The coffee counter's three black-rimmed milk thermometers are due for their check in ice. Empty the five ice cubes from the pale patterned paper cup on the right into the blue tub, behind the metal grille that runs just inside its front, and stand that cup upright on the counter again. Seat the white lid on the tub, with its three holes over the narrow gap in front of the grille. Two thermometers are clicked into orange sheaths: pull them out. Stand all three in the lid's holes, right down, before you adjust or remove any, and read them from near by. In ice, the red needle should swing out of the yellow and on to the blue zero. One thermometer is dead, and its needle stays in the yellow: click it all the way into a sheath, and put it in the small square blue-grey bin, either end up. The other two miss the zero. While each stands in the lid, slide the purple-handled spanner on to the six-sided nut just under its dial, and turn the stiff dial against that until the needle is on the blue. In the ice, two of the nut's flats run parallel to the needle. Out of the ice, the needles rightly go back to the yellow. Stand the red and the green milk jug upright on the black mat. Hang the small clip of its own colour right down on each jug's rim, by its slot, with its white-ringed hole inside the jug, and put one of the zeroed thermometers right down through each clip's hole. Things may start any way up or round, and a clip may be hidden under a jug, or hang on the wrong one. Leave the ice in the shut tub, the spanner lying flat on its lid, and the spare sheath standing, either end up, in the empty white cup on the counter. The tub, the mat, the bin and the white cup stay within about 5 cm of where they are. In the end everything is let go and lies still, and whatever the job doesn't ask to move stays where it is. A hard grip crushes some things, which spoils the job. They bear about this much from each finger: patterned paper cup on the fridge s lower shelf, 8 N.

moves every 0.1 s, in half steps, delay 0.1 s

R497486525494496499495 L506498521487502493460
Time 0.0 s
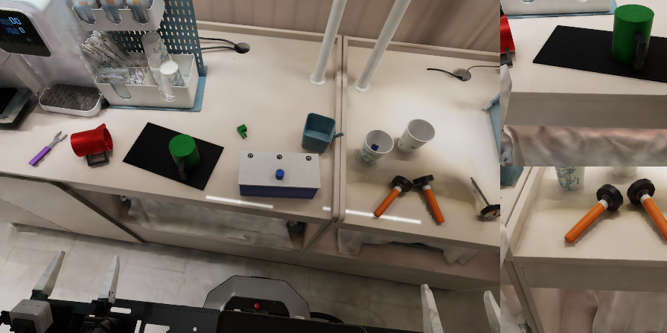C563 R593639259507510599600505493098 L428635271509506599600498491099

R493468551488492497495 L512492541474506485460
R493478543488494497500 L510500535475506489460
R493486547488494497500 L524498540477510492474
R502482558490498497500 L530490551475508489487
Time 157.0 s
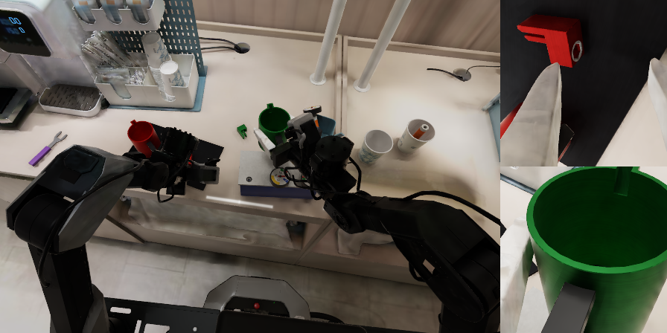C563 R513634345449519584585500552070 L457678336497588547473545415046

L496506498495590549500
L496508496495588551500
L498508496495588551500
L498510496493590551500
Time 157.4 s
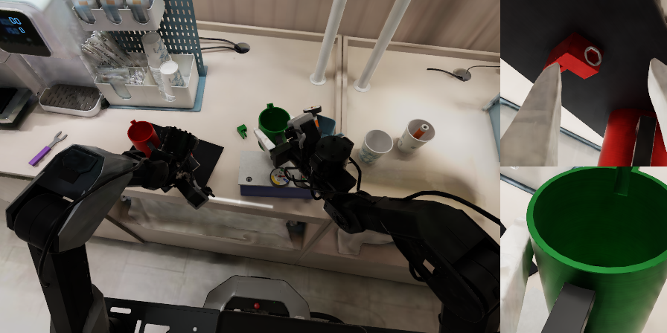C563 R513634345449519584585500552070 L456677336497588548412521457046

L498510496493590549500
L498510496495550529500
L498510496497510508500
L498510496
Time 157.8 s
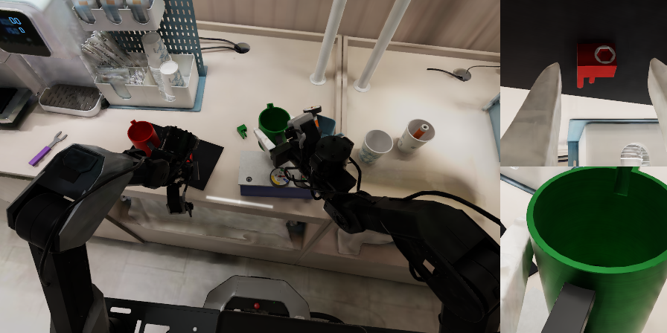C563 R513634345449519584585500552070 L456677336497588548400500494046

L498510496
L498510496
L498510496
L500506496
hold
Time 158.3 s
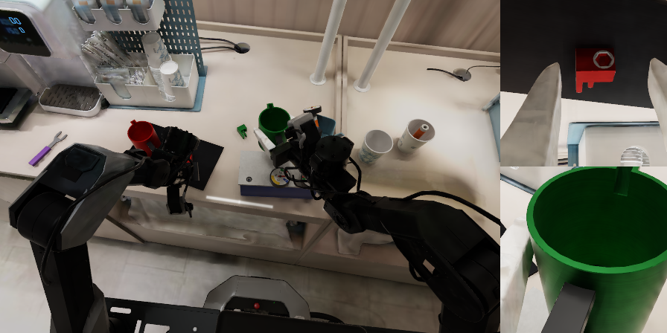C563 R513634345449519584585500552070 L456678336497588547400500494046

hold
hold
L501512528500502498500
L500522556
L497522547
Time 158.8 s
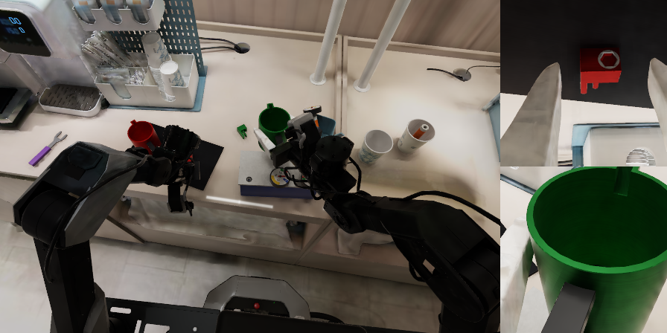C563 R513634345449519584585500552070 L457680340498588547400500496046

L495526533498500500500
L497530530
L497520525502500498460
L495510509500498498460
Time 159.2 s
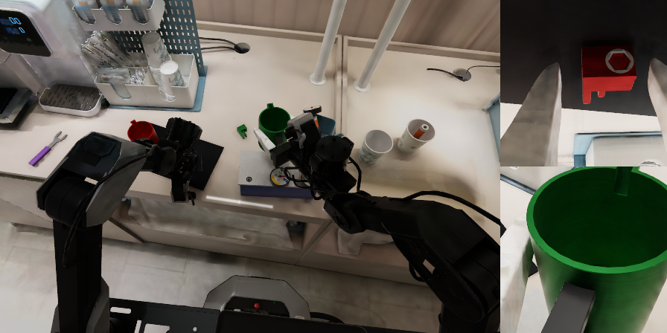C563 R513634345449519584585500552070 L457685346498589546400499497032

L498500502500500498468
L498498502502500498474
L498498500500498500474
L496498500500498500474
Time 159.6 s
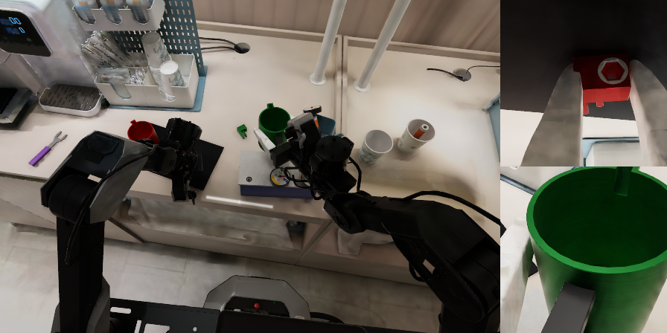C563 R513634345449519584585500552070 L457685346498589546400500497026

L498476498
L498452498
L500434504
L501428510
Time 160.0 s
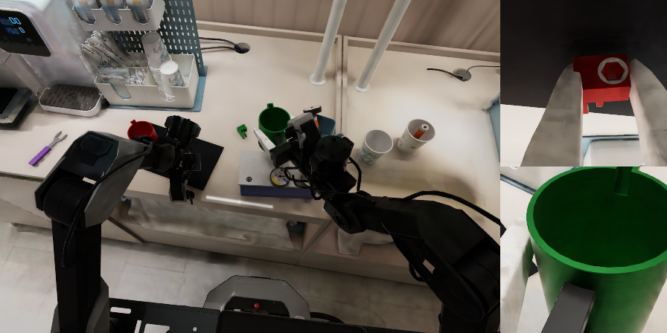C563 R513634345449519584585500552070 L456679345498589545400499497026

L501456506504458477490
L501480506503418455490
L500496502503410451490
L498498502503410453490
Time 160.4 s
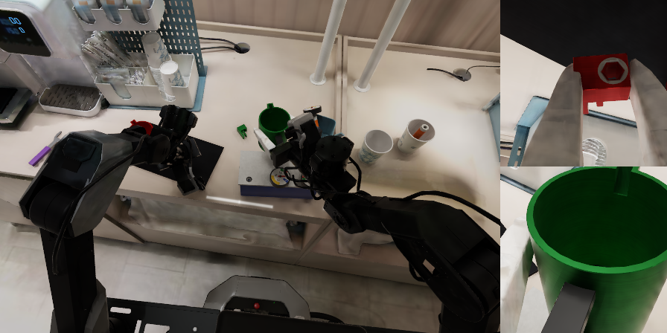C563 R513634345449519584585500552070 L456674346498589546417524450026

L500500502501410454490
L500496502501410452490
L500496502503410451490
L500496502503408453490
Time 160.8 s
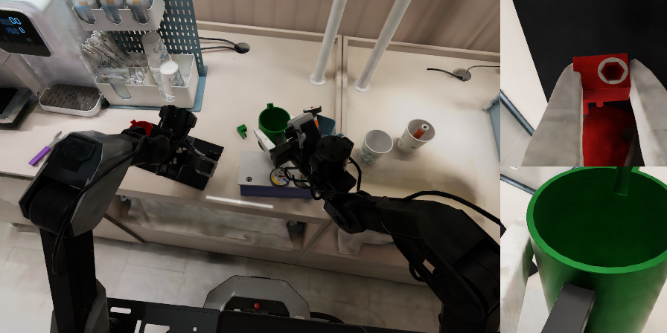C563 R513634345449519584585500552070 L456674346498589545481544412026

L500496502503408453490
L502494502503410453490
L500494502503410453490
L500494502503410453490
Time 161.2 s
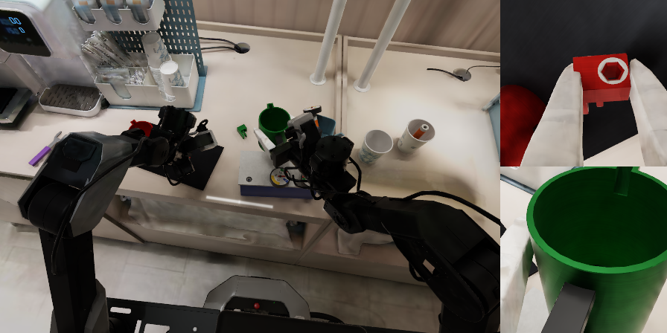C563 R513634345449519584585500552070 L456675346498589545557538427026

R470508501 L488474505511442469490
R442516502500502502490 L477452509515474488490
R422526500498502502490 L469438511517480492490
R443524496 L479456510513488495490
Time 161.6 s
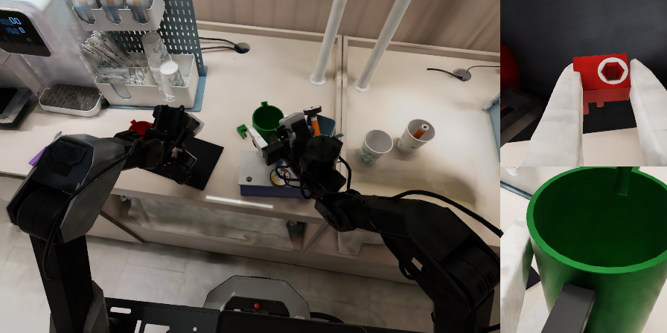C563 R505636346451518585586500550070 L453668347498586551581531451026

R450520499 L479462508513488493490
R442518504500504500490 L475462509515482490490
R428526506 L469452511517480490490
R443522496 L481464508512488495490
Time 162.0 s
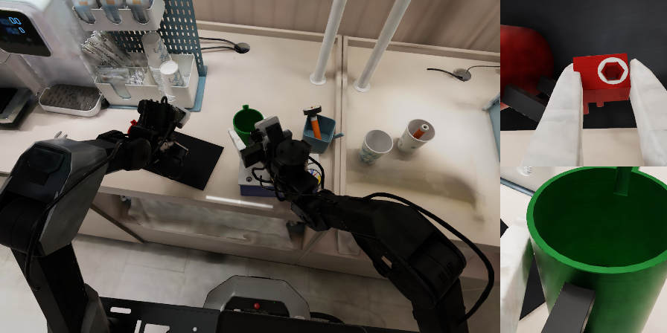C563 R494639347452519586587500549070 L449661348497581558588530462026

R449520497 L479470508512488495490
R446520504500504502490 L475470509513482493490
R432530503 L467462510517478490490
R447526496 L481470508512488495490
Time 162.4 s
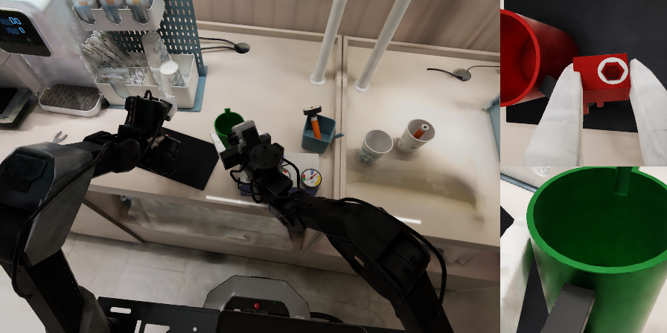C563 R484643348453519586588500548070 L444656350494577564593528475026

R453528497500500500490 L479476506512488495490
R448526504500504500490 L475476509515484492490
R436540503 L467470510517480492490
R453532495 L481478506512488495490
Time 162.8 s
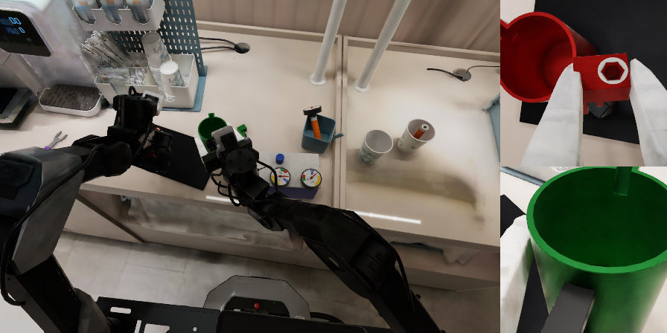C563 R474649348454519587588499547070 L439652352491571569596526487026

R457534497500502500490 L481482506511488493490
R454536503 L473482507515482490490
R446548502 L467480508515478492490
R451568497 L465484510517476490490
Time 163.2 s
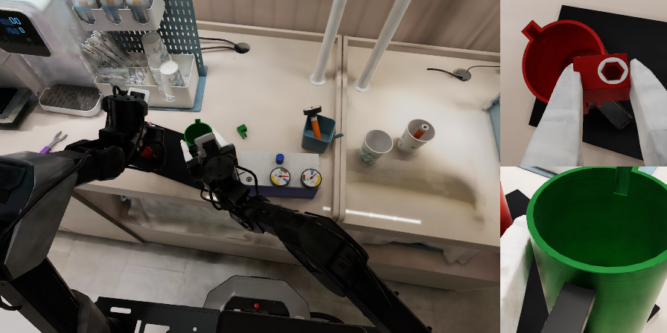C563 R466656349455519587589499546070 L435649353486566574598521499026

R459570496498502500490 L461488512521476488490
R476548499 L469494507515482492490
R490540499 L467500508515480492490
R496536500502500504490 L461502512521474488490
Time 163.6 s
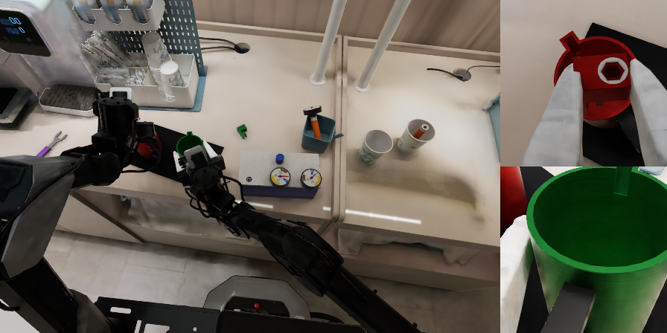C563 R460667348456521587589499545070 L429647355480559579598514514026

R498522500502500504527 L457514511519474488490
R500516500500500500527 L465526508513478491490
R500502500500500500521 L472524505511482493490
R500508498 L484522504508490495490
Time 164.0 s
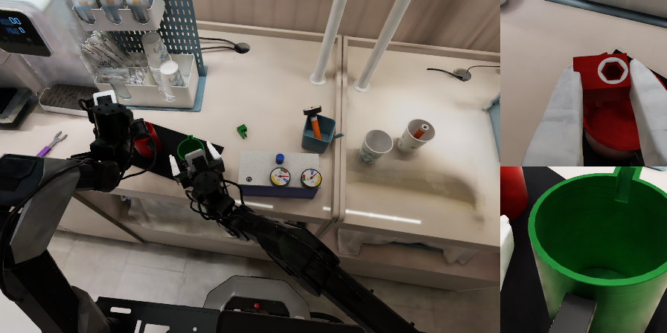C563 R460668348456517588589501545095 L422649357471549582595502532026

R502518498 L490520501504496498490
R502520498 L494520501
R500514498 L494518501502496498490
R500510498 L494518501
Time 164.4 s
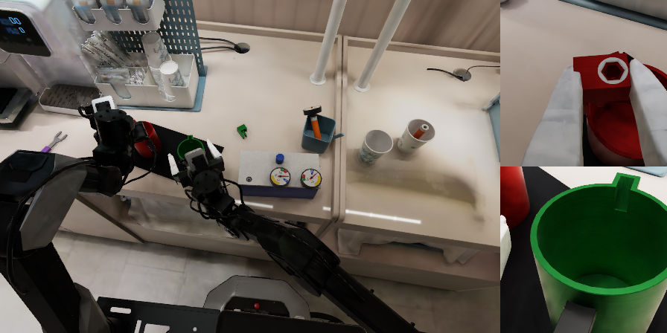C563 R460668348456517588589501545095 L420653357470548582594500534026

R502510498 L494516501
R500506500 L494514501502496500490
L496508500
L500504500
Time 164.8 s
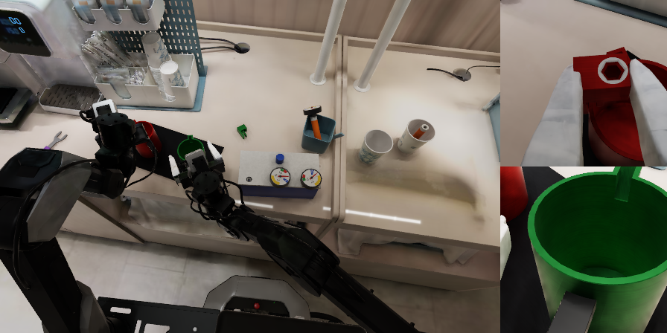C563 R460670348456518588589500545095 L420655357469547582593499536026

hold
hold
hold
hold
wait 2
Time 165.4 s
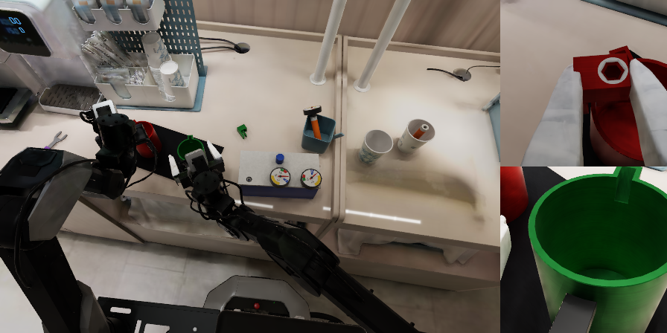C563 R460669348456518588589500545095 L419655357468547582593499537026

hold
L506504499
L510504499502500502490
L512506499
L508506499
L504502500
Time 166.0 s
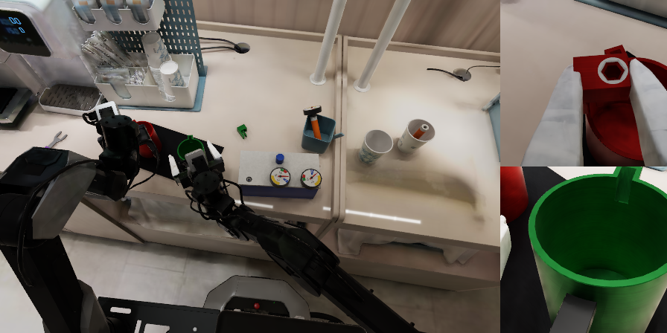C563 R460670348456518588589500545095 L420656357468546583593499537026

hold
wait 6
L500506500
L498512500502500498490
L498514500
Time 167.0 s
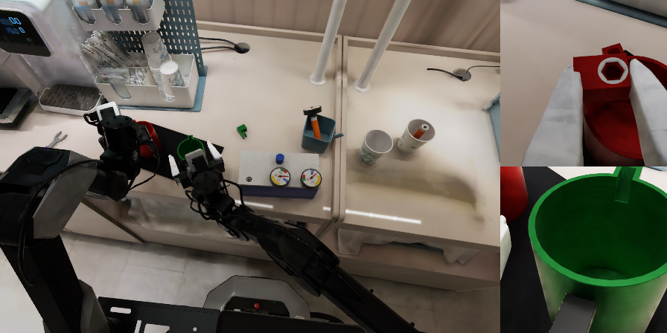C563 R460670348456518588589500545095 L421656358468545583593499537026

L498518498
L500516498
L498514500
L498520498
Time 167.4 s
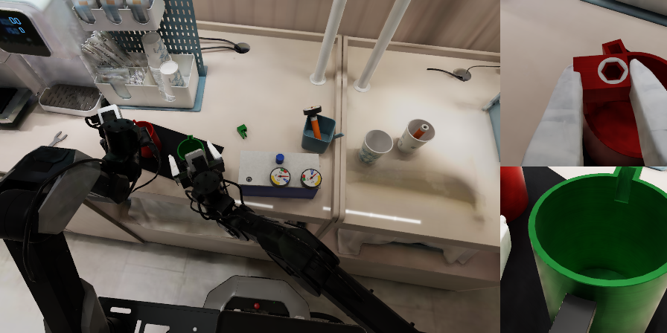C563 R460670348456518588589500545095 L421657358468544584593498537026

L498524498
L498526496
L497532494492500501490
L497538492492500501490
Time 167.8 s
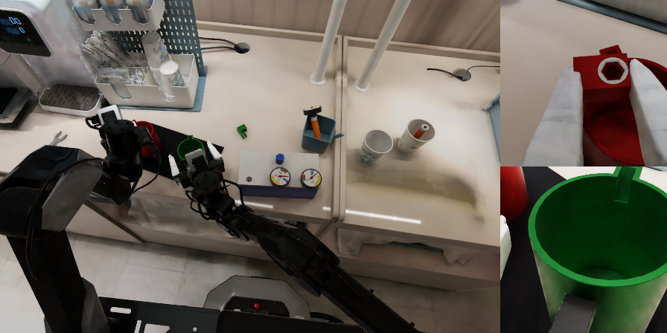C563 R460670348456518588589500545095 L421657358468542585593497537026

L500500500500500500490
L500500500
hold
hold
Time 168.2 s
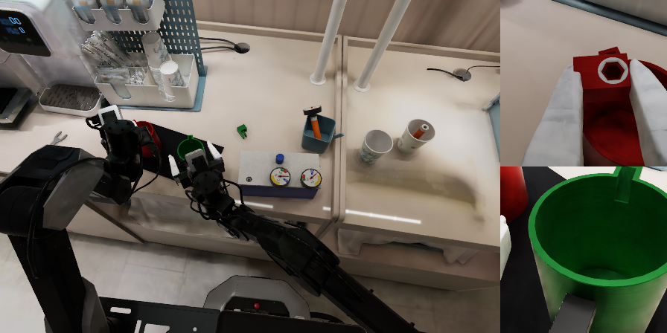C563 R460670348456518588589500545095 L421657359468542585593497537026

hold
L500490500500500500490
L498476500
L498482500
L498484502
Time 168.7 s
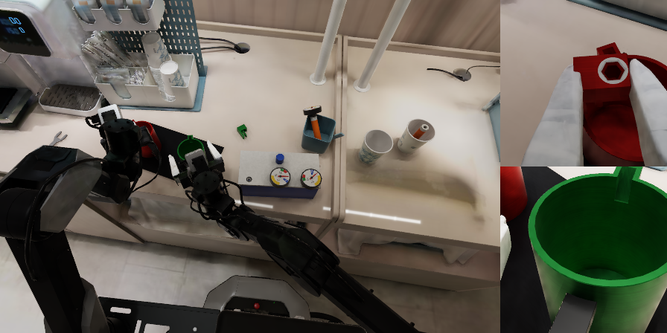C563 R460670348456518588589500545095 L421657358468544584593498537026

L500492502
L500492502
L500492502
L498492502
L498494502
L500496502
